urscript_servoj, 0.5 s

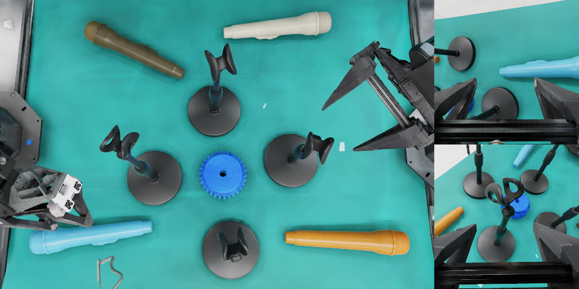R joints -23 -36 46 53 54 -87, -22 -177 256, -41 69 -59, 78 60 16, 70. L joints -25 -37 55 -27 37 84, -166 242 184, -49 -43 -76, -9 89 -45, 70. Camera -161 5 798, 20 1 -98, 1 -100 -1
servoj([-0.4011, -0.6359, 0.8017, 0.9208, 0.9397, -1.5224]) # right
rq_move(0) # right
servoj([-0.4309, -0.6445, 0.9519, -0.4665, 0.6461, 1.4636]) # left
rq_move(2) # left

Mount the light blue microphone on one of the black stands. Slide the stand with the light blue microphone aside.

servoj([-0.5495, -0.3703, 0.7262, 1.0591, 1.2055, -1.8884]) # right
servoj([-0.4331, -0.4267, 0.8095, -0.5314, 0.8613, 1.8347]) # left
